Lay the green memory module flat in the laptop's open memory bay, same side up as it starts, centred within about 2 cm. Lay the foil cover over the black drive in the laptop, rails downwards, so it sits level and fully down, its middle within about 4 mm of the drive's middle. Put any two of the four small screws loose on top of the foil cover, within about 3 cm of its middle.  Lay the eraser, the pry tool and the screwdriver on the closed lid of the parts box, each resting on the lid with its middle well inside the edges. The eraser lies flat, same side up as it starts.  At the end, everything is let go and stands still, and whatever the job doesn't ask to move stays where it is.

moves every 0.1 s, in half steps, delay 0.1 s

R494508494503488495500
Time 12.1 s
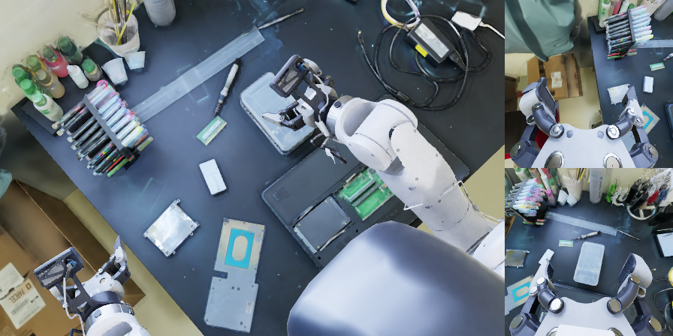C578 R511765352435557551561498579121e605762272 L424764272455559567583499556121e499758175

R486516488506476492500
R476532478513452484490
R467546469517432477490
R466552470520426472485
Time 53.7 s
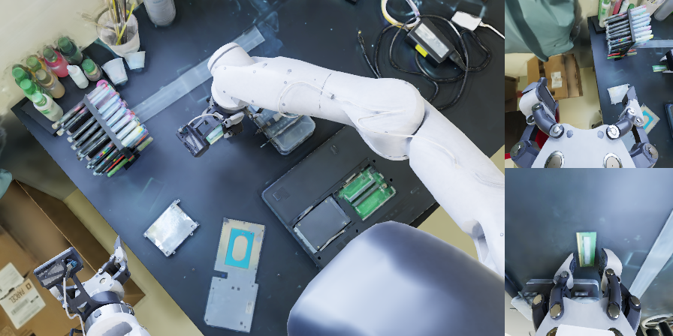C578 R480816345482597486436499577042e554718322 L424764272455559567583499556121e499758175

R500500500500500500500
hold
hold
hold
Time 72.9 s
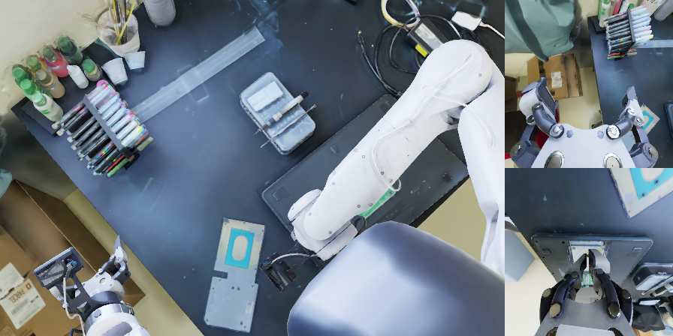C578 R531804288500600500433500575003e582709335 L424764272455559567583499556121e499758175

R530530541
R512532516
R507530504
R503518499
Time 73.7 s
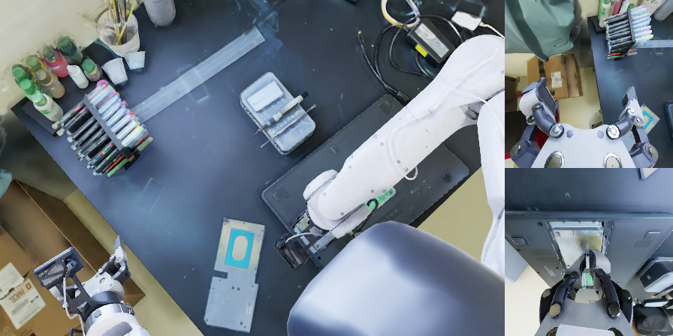C578 R535810294500600501435499576008e589709336 L424764272455559567583499556121e499758175

R501500498
hold
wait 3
R496484498
R492468498
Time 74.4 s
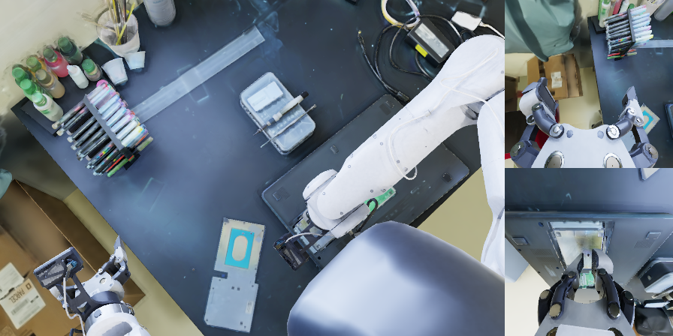C578 R535810293500600500435500576013e588709336 L424764272455559567583499556121e499758175

R459464487
R429470476
R396484460
R381496454
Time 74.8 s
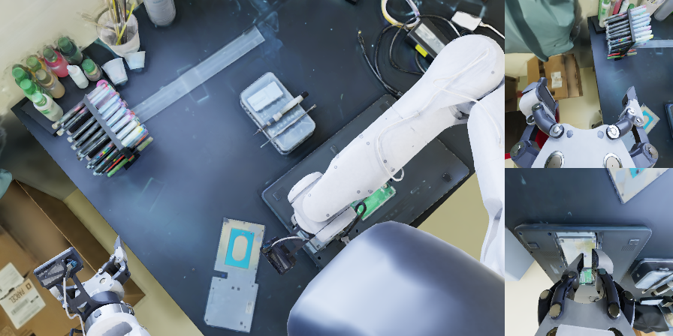C578 R526804290501600500435501576013e581708335 L424764272455559567583499556121e499758175

R376506447
R377508445
R377508445
R377508445
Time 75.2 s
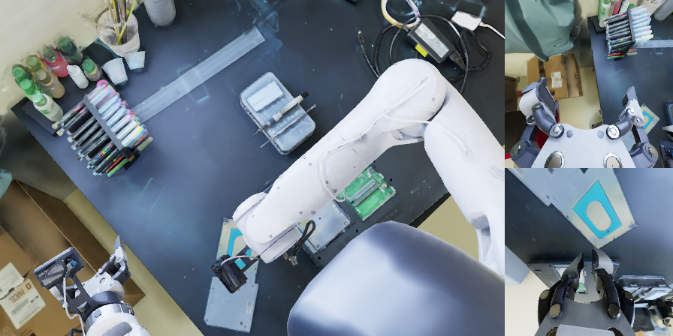C578 R502805281500600500435500576013e559713326 L424764272455559567583499556121e499758175

R377508445
R378510444
R388514447
R399518450
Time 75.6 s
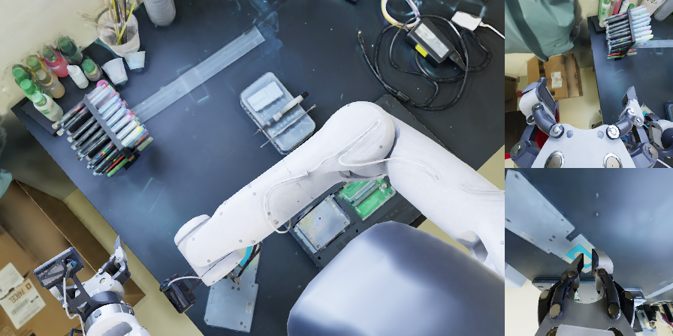C578 R475808271500600500435500576013e540717309 L424764272455559567583499556121e499758175

R441526466
R475530480
R496522495
R500508500
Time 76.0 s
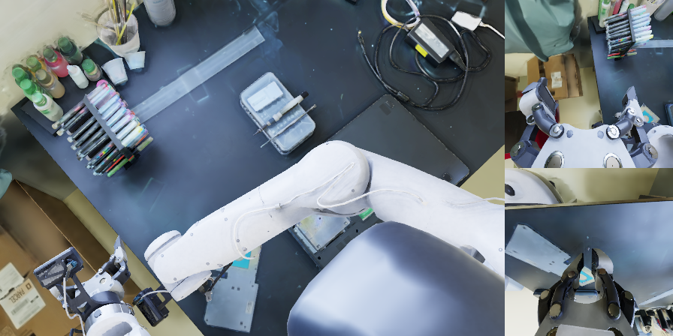C578 R468812267500600500435500576013e533719298 L424764272455559567583499556121e499758175

hold
hold
R500508500
R499516502
R499520502
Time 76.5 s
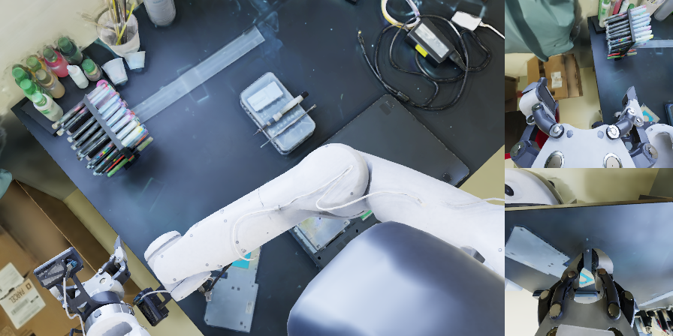C578 R467814267500600500435500576013e533720297 L424764272455559567583499556121e499758175

R500518500
R501510498502500501487
R501504498502500501487
R503502499500500500494
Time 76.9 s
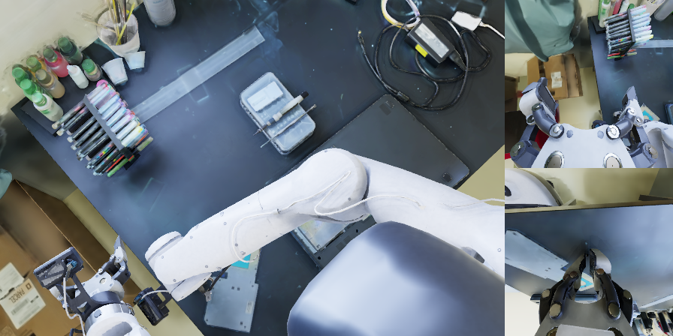C578 R467816267500600500435499576003e533721296 L424764272455559567583499556121e499758175

hold
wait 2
R508476502
R516452504
R521436511
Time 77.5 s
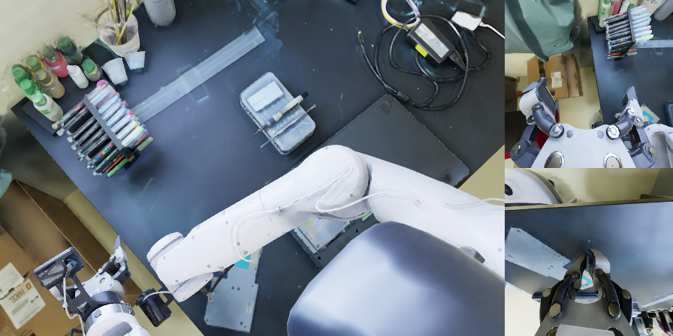C578 R469812266500600500435500576003e534720299 L424764272455559567583499556121e499758175

R528438515
R517462514
R502484508
R498496504
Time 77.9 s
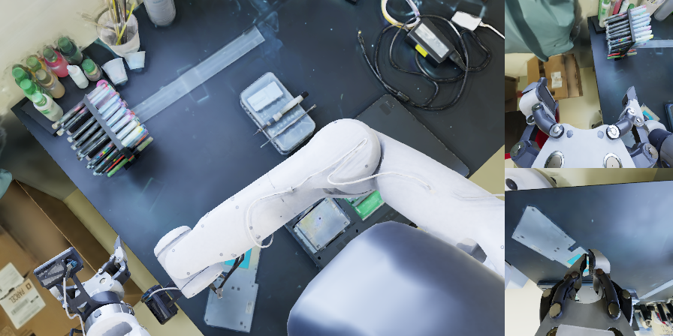C578 R473805268500600500435500576003e537716307 L424764272455559567583499556121e499758175

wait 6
R518500505
R535500510
R573500525
R602500539
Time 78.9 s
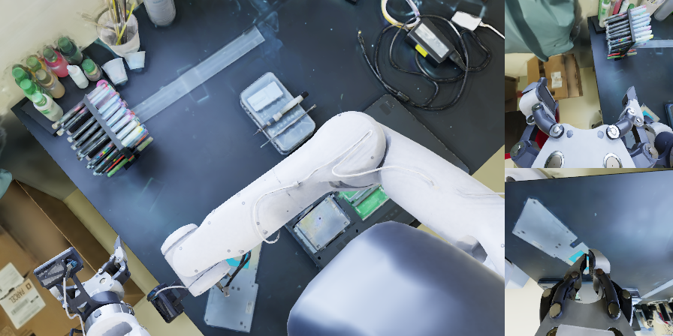C578 R477804269500600500435500576003e540715311 L424764272455559567583499556121e499758175

R621500545e577474580
R623500546e583470574
R625500547
R625500547
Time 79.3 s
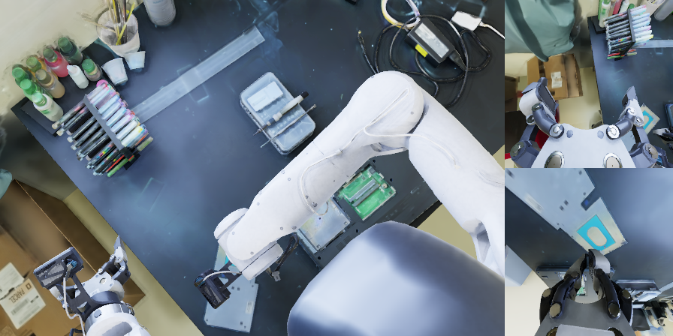C578 R500804276499600500435500576003e555711325 L424764272455559567583499556121e499758175

R627500543
R625498542
R621502540
R618506538
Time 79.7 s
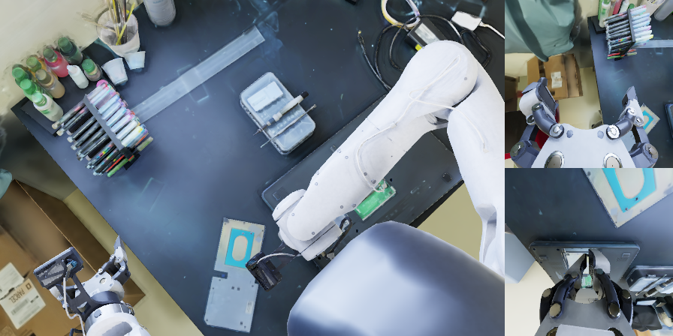C578 R527804286499600500434499576003e576707334 L424764272455559567583499556121e499758175

R583520527
R549532515
R520532504
R512530499
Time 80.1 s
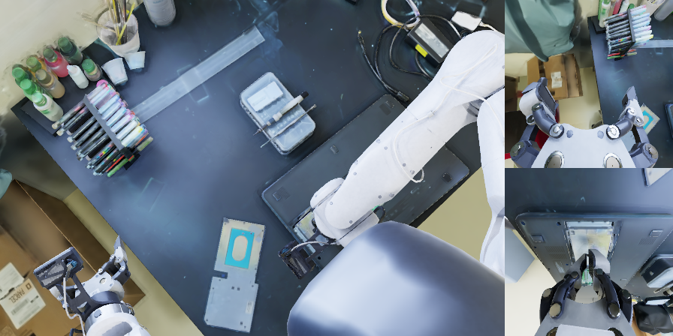C578 R537807289499600500435499576003e588706337 L424764272455559567583499556121e499758175

R503518499
R504508497
R503504499500500500514
R503502499500500500512
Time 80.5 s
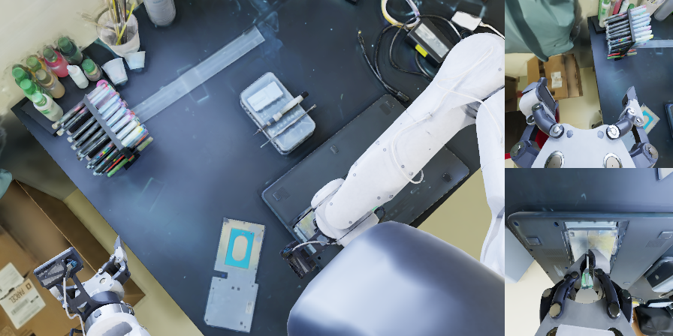C578 R538810290500600500435499576003e588707336 L424764272455559567583499556121e499758175

R502502496500500500509
R502502496
R504502497
hold
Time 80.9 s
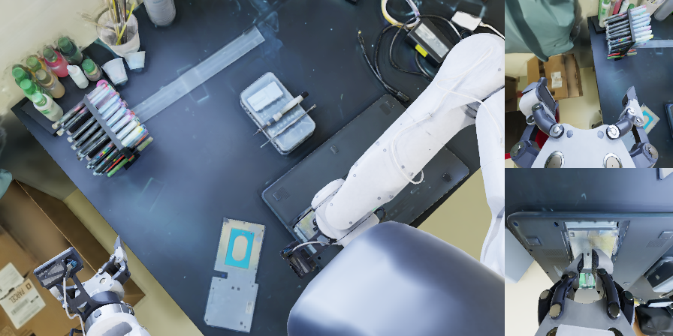C578 R538810289500600501435499576013e588707336 L424764272455559567583499556121e499758175

hold
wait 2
R500474500
R502450501
R515408522502500501539
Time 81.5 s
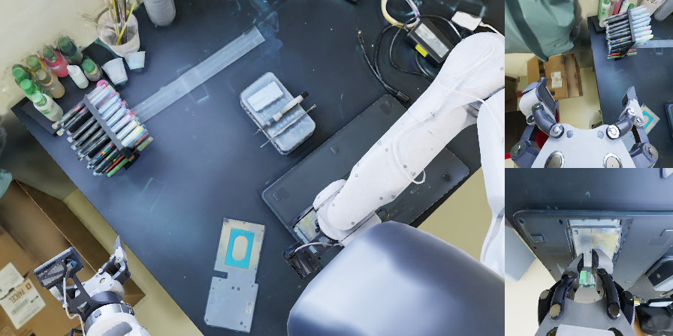C578 R539807289500600500435500576013e590706337 L424764272455559567583499556121e499758175

R535380541502500501539
R530394541501502503540
R520424535503502504526
R507462520501502503515
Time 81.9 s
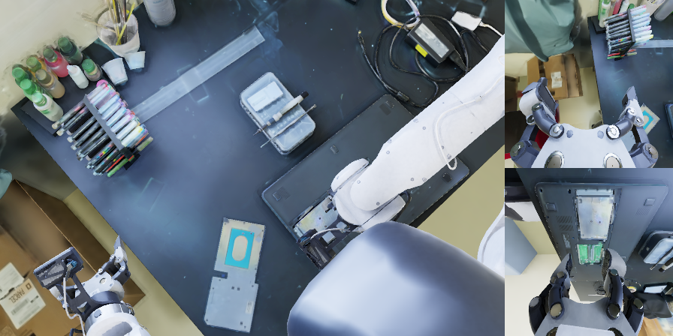C578 R545788294501600500435501576060e603696337 L424764272455559567583499556121e499758175

R500486509501502503505
R498496504
hold
hold
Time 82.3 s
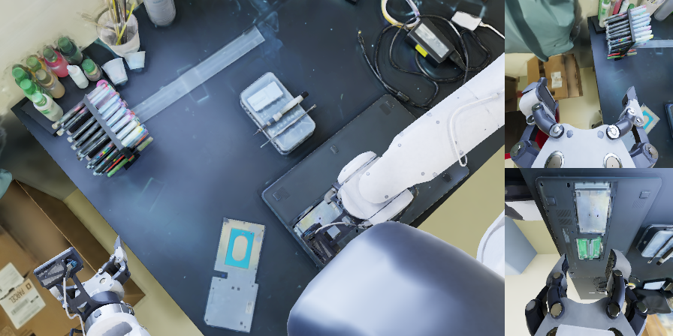C578 R546785296500600500435500576070e607694336 L424764272455559567583499556121e499758175

hold
hold
hold
hold
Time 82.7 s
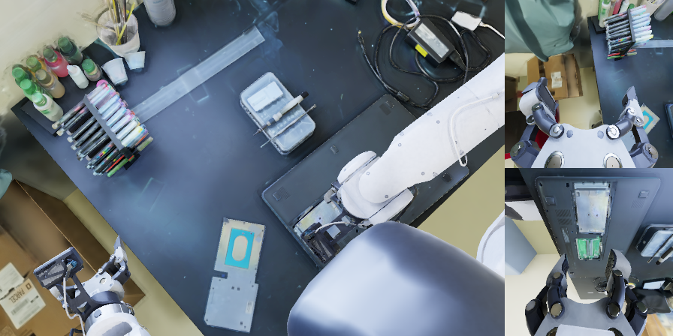C578 R546785296500600500435500576070e607694336 L424764272455559567583499556121e499758175

hold
hold
hold
hold
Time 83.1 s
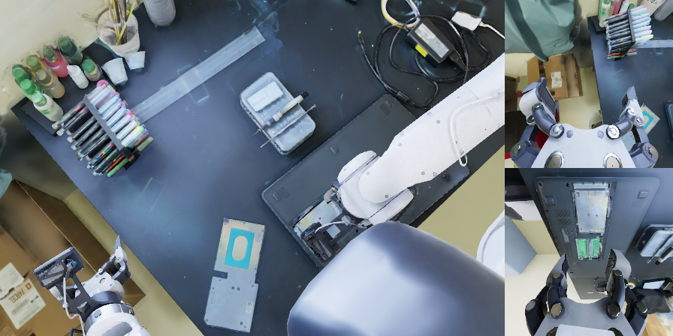C578 R546785296500600500435500576070e607694336 L424764272455559567583499556121e499758175

hold
hold
hold
hold
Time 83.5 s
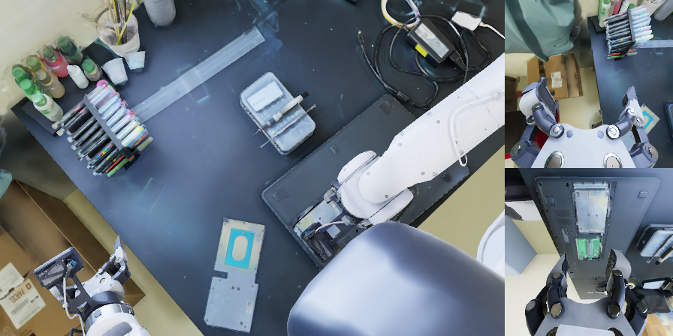C578 R546785296500600500435500576070e607694336 L424764272455559567583499556121e499758175

done
